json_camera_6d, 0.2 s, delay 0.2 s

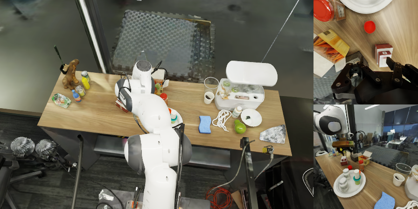R -127 -59 1293, -19 35 92, -71 60 -37, 67. Camera 1198, 0 -52 -85
{"arm": {"position": [-0.127, -0.059, 1.293], "rotation": [0.681, 0.720, -0.130, -0.706, 0.601, -0.374], "gripper": 0.067}}

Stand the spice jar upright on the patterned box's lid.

{"arm": {"position": [-0.071, -0.056, 1.287], "rotation": [0.598, 0.793, -0.118, -0.778, 0.538, -0.325], "gripper": 0.072}}
